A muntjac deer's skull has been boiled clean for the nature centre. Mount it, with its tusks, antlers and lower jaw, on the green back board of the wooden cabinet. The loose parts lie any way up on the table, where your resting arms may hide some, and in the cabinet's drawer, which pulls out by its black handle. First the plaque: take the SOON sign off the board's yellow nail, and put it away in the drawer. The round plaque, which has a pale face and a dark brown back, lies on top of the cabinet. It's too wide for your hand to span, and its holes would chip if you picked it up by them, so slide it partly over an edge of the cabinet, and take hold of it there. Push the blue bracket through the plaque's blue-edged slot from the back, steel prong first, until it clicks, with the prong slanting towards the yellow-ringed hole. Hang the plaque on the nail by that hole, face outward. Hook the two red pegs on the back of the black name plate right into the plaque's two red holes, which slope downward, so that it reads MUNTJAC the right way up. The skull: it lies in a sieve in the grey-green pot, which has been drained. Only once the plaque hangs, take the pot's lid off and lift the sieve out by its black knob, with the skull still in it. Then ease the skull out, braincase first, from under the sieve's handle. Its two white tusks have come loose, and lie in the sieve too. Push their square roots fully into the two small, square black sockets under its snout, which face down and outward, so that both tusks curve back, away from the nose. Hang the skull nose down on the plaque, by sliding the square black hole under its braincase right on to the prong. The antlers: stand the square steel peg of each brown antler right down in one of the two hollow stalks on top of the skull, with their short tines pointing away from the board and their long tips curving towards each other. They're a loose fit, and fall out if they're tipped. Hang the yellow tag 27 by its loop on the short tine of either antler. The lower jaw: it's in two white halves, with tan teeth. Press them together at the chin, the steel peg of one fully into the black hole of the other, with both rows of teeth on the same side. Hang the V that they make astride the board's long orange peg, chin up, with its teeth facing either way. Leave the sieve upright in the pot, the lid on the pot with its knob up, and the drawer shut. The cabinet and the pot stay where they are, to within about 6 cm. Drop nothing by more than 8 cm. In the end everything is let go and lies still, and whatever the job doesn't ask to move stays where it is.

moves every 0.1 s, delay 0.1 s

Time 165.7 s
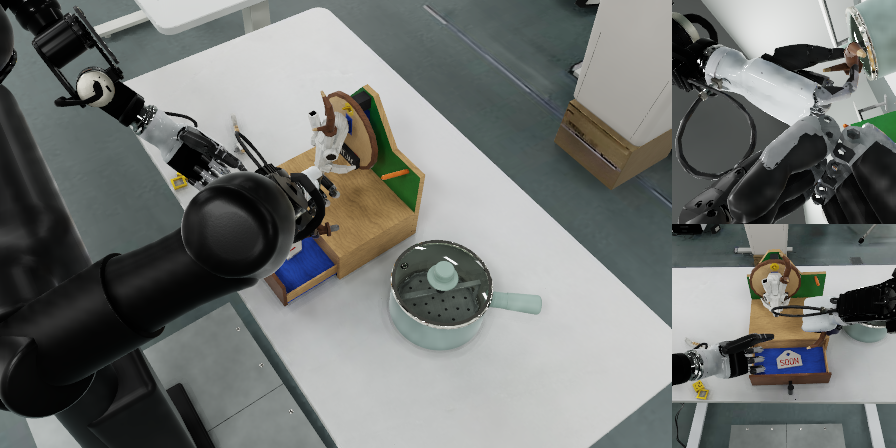C553 R494714405500598480488520597013e481617336 L466697422589482459533589532024e375642478

R514459506489525498492 L540512475500502497500
R513459507489524498492 L533509479500502498500e538510484
R506476506494513499492 L518505489e521503490
R500491507 L505501494
R498499501
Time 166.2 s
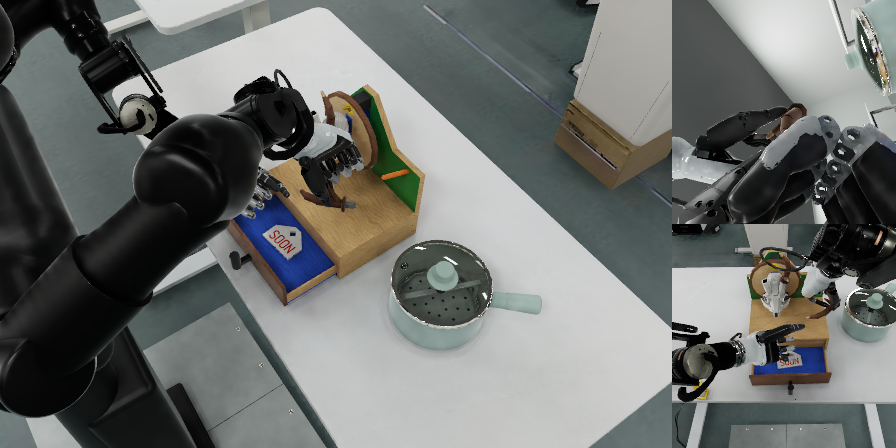C553 R500699407491594466523535591013e473609344 L481701414588478457537588531024e393648473

hold
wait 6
L510498496
L520495491499500501500
L524491487
L524492487
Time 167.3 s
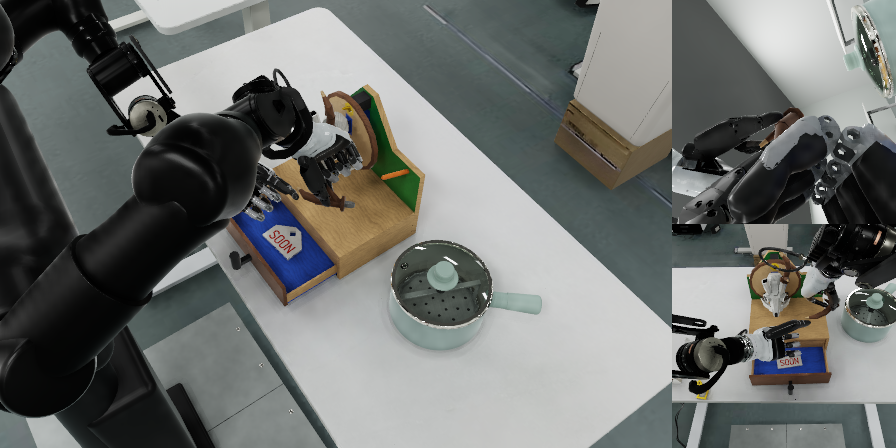C553 R500698407491594466523535591013e473609344 L486701412588479458536588531024e396648471

L518494489
L512495492499500500500e513490491
L506497496499500500472e508490494
L503497498500501500472
L500499499500501500493
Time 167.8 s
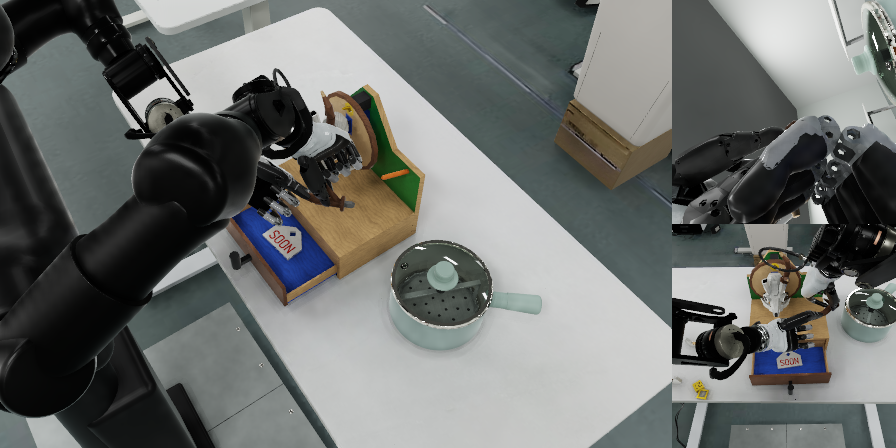C553 R500698407491594466523535591013e473609344 L493699408588479458535589530012e403646466

L500499500500500500493
L500499500500500500493
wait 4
R500501500500500500520
R500501500500500500520
R500500500500500500510
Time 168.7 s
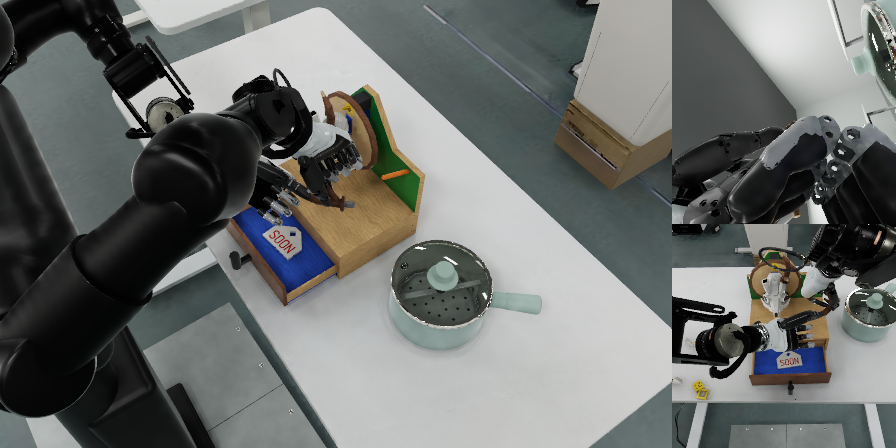C553 R500698407491594466523535591017e473609344 L493699408588479458535589530012e403646466

hold
hold
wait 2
R502488504
R504475508500499500500
R512472499505495497513
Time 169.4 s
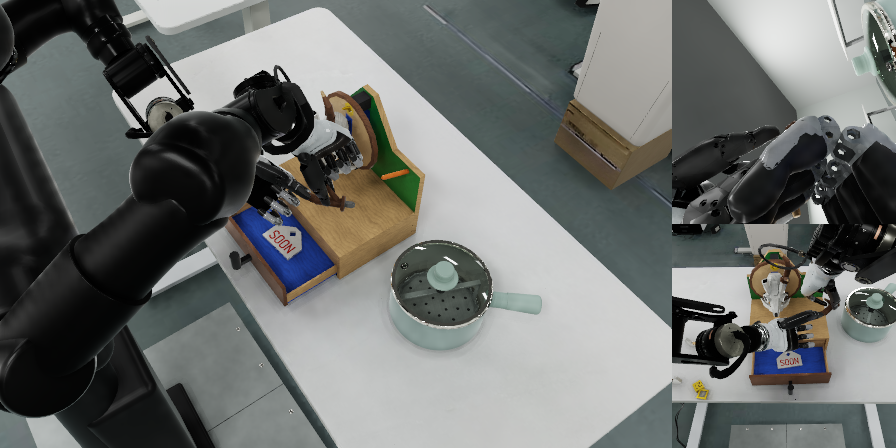C553 R500695408490593465522536591022e473608342 L493698408588479458535589530012e403646466

R518476486508491495513
R519482468512487496507
R514485460517483497500 Le504492497
R495497463516482500500 Le504491497
R477507473515482503500
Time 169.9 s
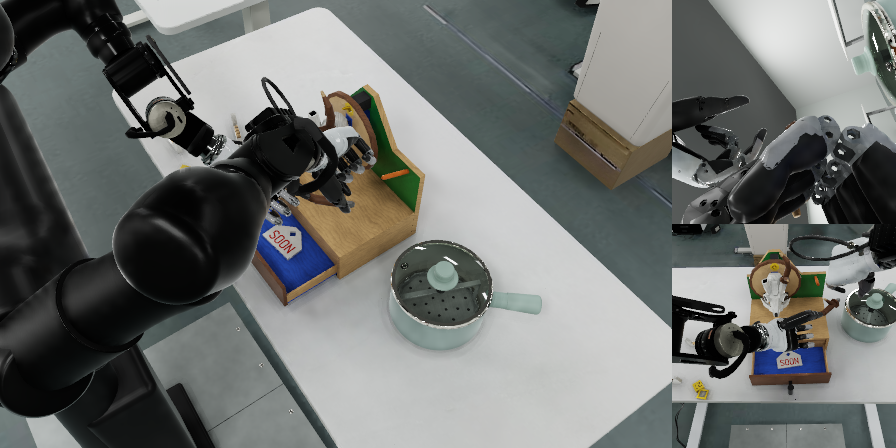C553 R506687396505598483499517598032e476604320 L493698408588479458535589529012e403644466

R474522481511481502500
R479533484508481501500
R480545488504481501500e517527491 L494488502506507499493
R481552491501482500500 L488476505512514499493
R471552487499483505500 L484463513517519499493
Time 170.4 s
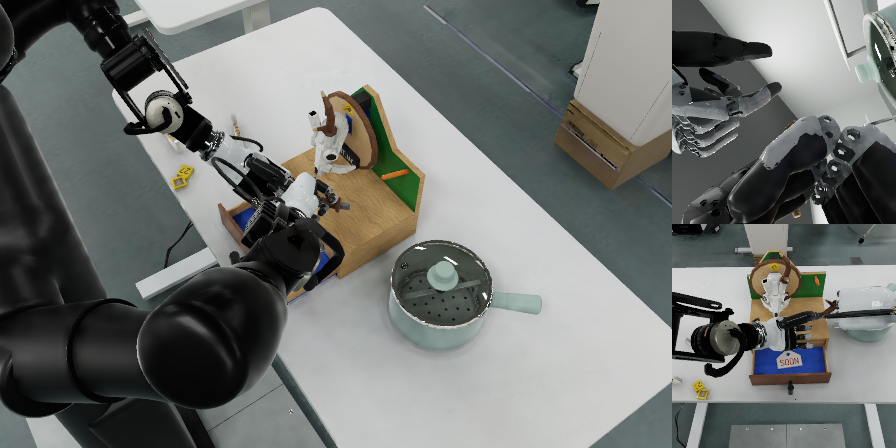C553 R494701389509600501461502592032e481613305 L491696408584482450538587532012e402639466

R461548484497483509500 L481457514520522499493
R471532488498489507500 L481453516521523498493
R482519491499494505500 L481453515521523498493
R492507496500498502500 L484457516521521497493
R499503498 L486462515520521497493
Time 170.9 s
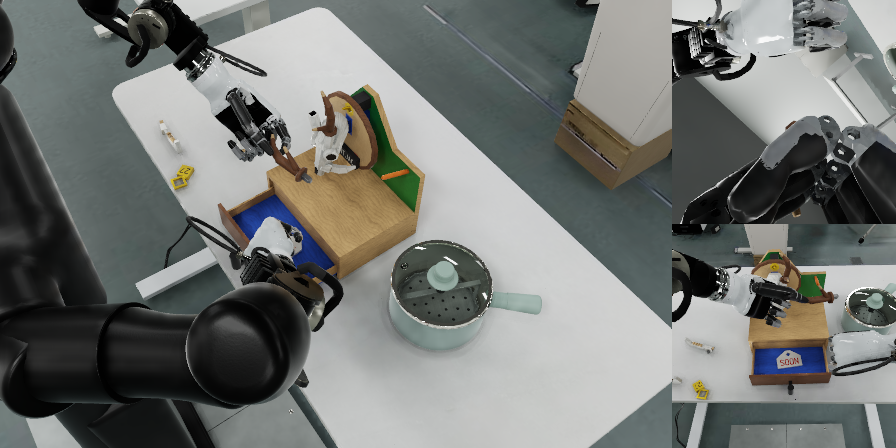C553 R481717384500600501442499582032e486622308 L479675413554506416555573540012e389616466

L490468516520520498493
L493471518521520498493
Re499496506 L496476517522520498493e504477477
Re499496506 L499480517523520497493e508477474
R499498503 L502486519525520496493
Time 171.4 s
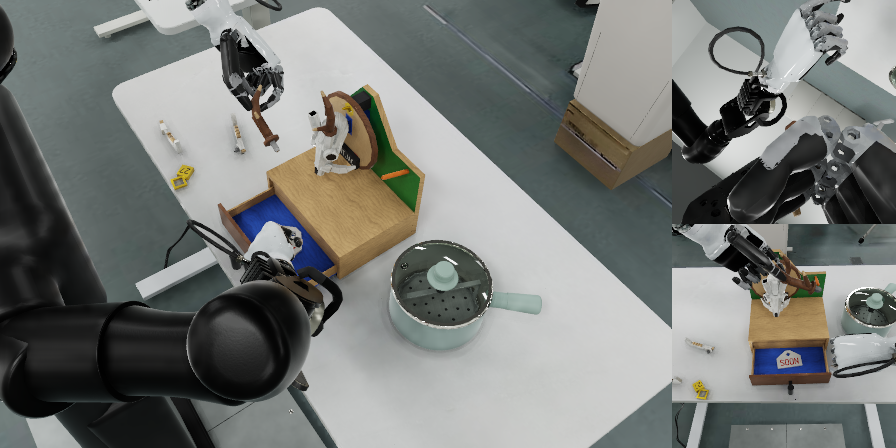C553 R481718383499600500443500582032e486622308 L474661421519539410573555539012e386605458

R500499502 L504490520524520496493
L507495521525520497493
L511498521525521496493e517494478
L513503521525521495493e516497482
L514507524527519495493
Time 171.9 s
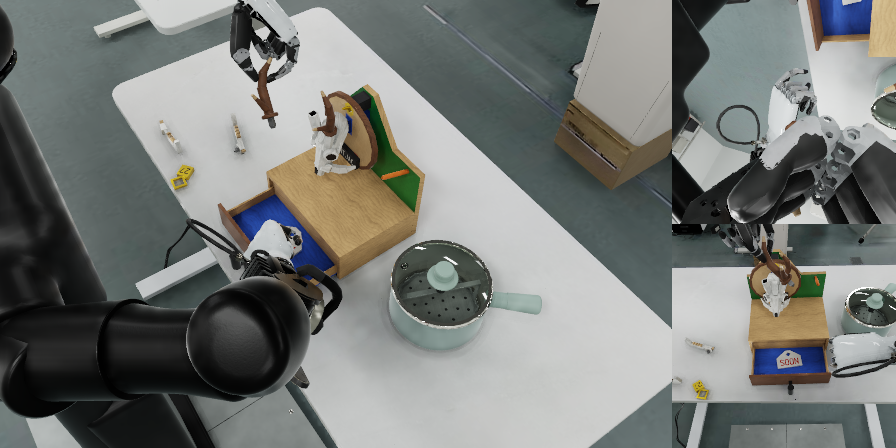C553 R481718383500600500443500582032e486621309 L477658432491577436590533527012e394601449

L515508521525519496493
L515510520524519496493
L516512523525520495493
L516514524527522495493
L513516518522518497493
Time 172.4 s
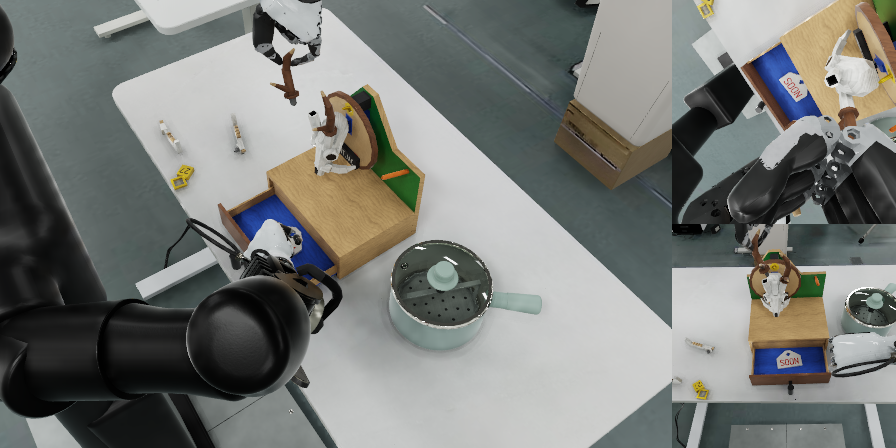C553 R481718383500600500442500582032e486621309 L485662446485598487599515504012e399602446

L510518514517514498493e505501495
L508522507510508499493
L505524501504503500493
L503515500
L501506501
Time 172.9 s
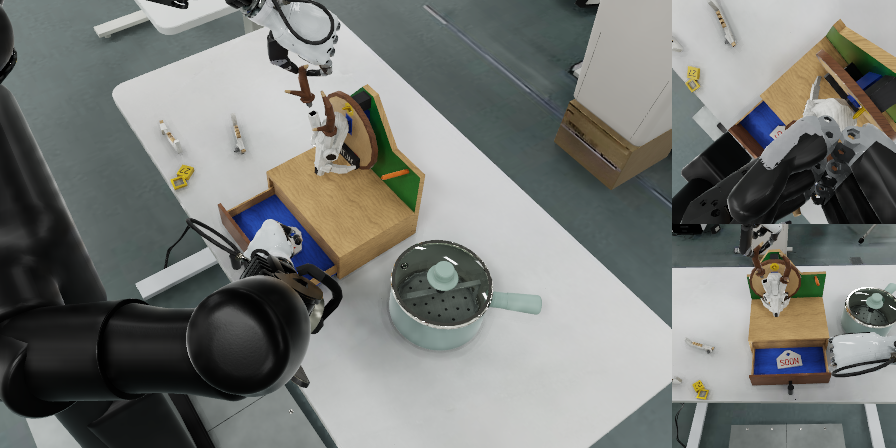C553 R481718383500600500442500582032e486621309 L490671450488599510599513489012e402604445

hold
hold
hold
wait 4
L501502500
L502504499500500498494
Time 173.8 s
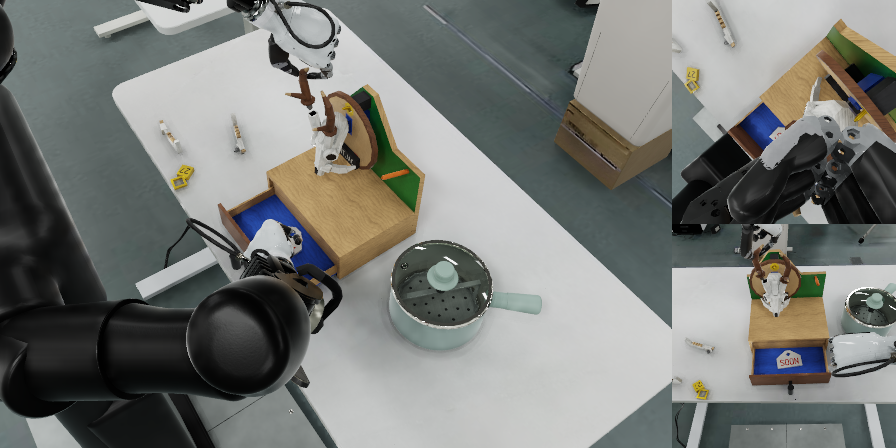C553 R481718383500600500442500582032e486621309 L490672450488599511599513489011e402605445

L501504499
L499503499
L500503500
L500505499
L500507499
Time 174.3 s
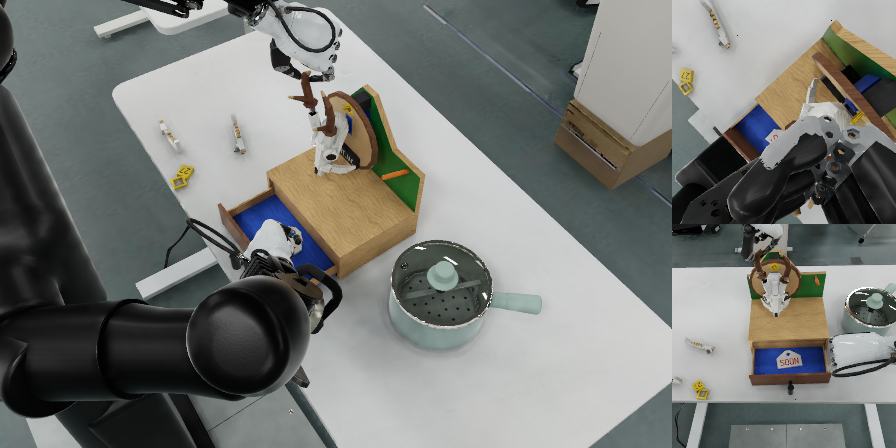C553 R481718383500600500442500582032e486621309 L491674450490599511599511489011e402605446

L501508498
L500500500500500500494
L500500500
hold
hold
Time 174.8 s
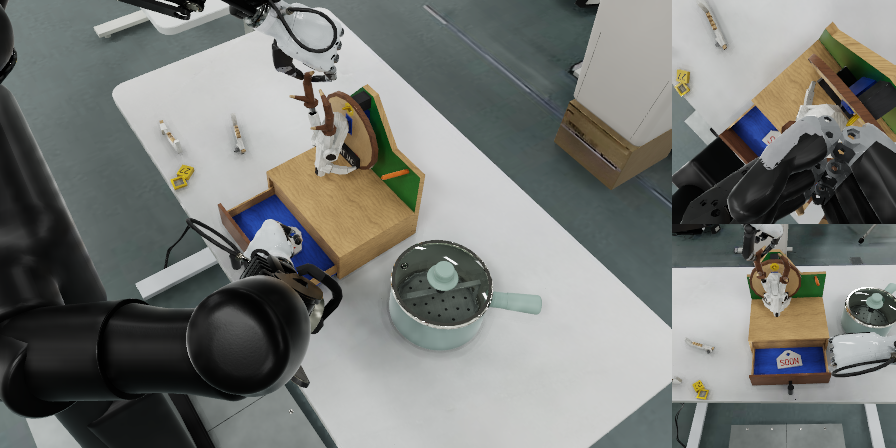C553 R481718383500600500442500582032e486621309 L492674451491599511599510490011e403605446

hold
hold
L497500500499501497494
L496498500497502495494
L497497501498501497494
L499498501
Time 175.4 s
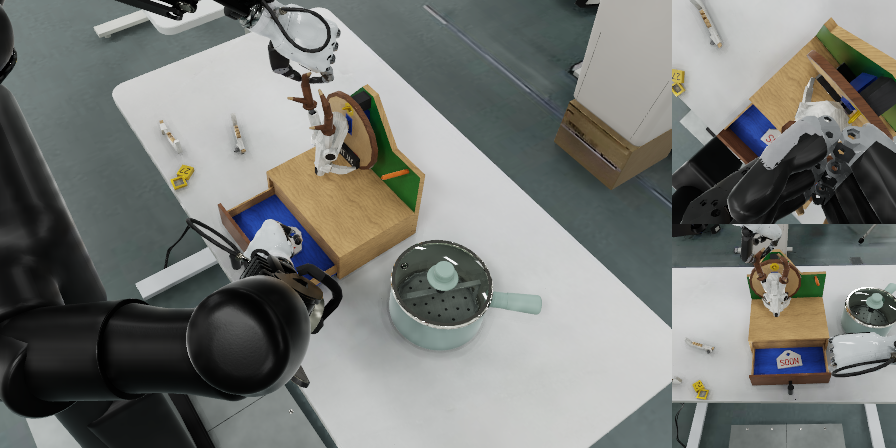C553 R481718383500600500442500582032e486621309 L491675451494599509599507488011e401605448

L501501499
L501502499
L501503499
L501504499
L501506498
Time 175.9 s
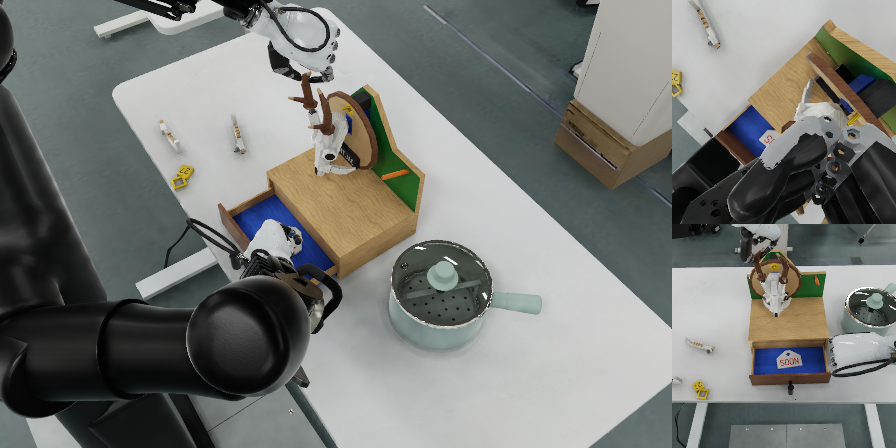C553 R481718383500600500442499582032e486621309 L491675451495599509599506488011e400605448

L501507498
L501505499
L500500500
L500500500
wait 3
L498500501498501497494
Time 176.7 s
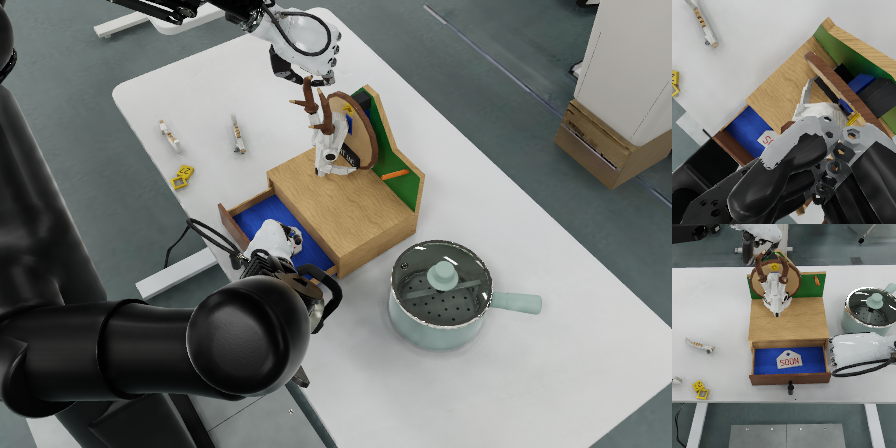C553 R481718383500600500442499582032e486621309 L491677450495599509599506488011e401606449

L495500503497503493494
L496501503498501495494
L498502502
L500503499
L501505499
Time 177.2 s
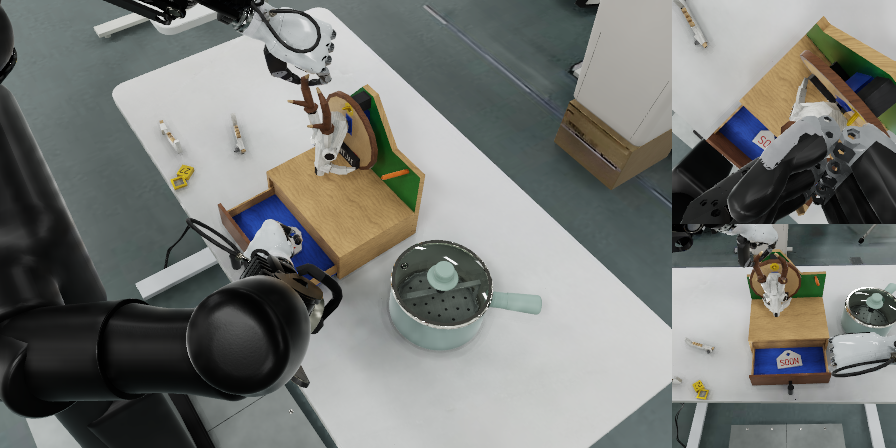C553 R481718383500600500442499582032e486621309 L490677451501600507599500486011e398606452

L501505499
L501504499
L500502499
L500500500
hold
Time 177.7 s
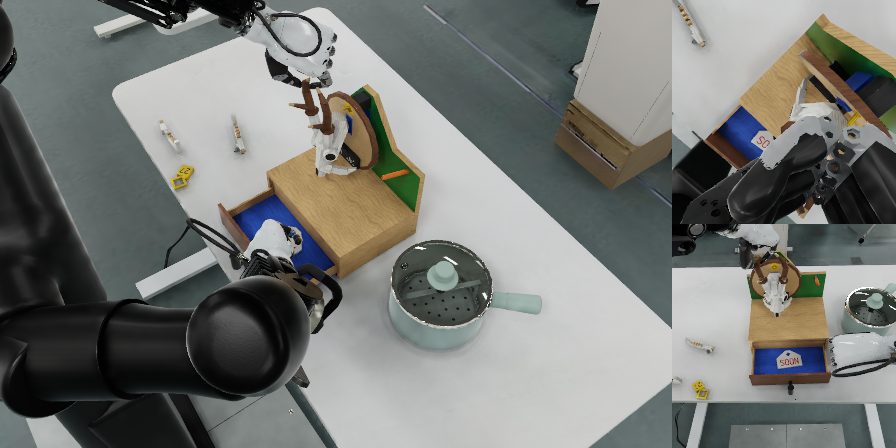C553 R481718383500600500442499582032e486621309 L491678451501600507599500486011e398607452

hold
hold
L500500500500500500521
L500500500500500500521
L500501500500500500510
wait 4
R483508515 L501488506
R466515531 L501477512
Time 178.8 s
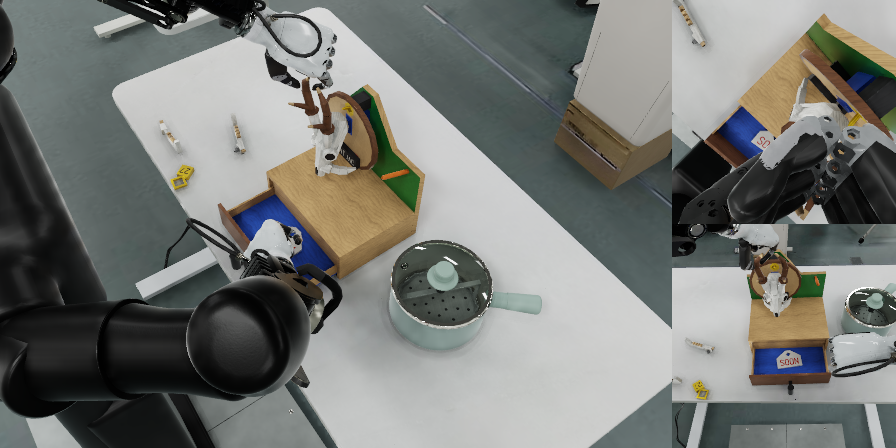C553 R481718385500600501443499582032e486622311 L490678451501600507599500485020e398607452

R452523535498498501500 L495485519501497499505
R450526537498497501500 L487500522501495499505
R455528531498497501500 L476521527502493500500
R462528525 L470532531502491500500
R475528515 L468539529501491501500
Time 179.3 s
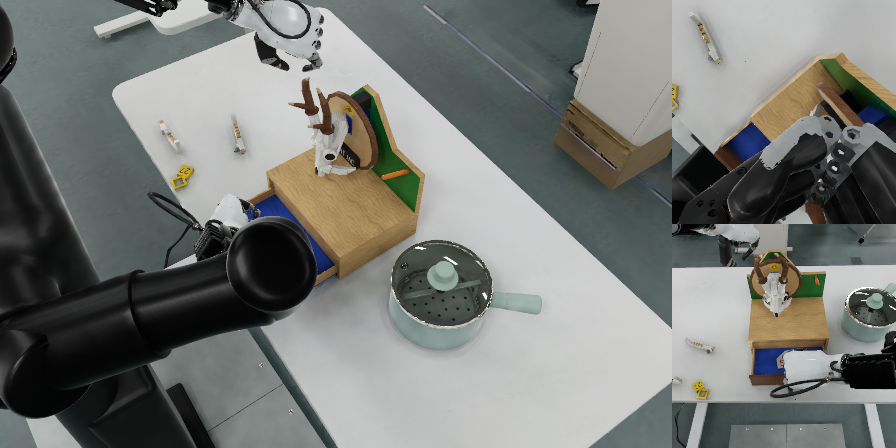C553 R461728404501600501443499582032e488631333 L484679462501600509600499493022e393606456

R485528506 L471537526501491501500
R494526501 L472540525502492501500
R497524499e497517511 L472542525502492501500
R498515498e498509508 L471546524501492501500
R497506499 L472548524501492501500
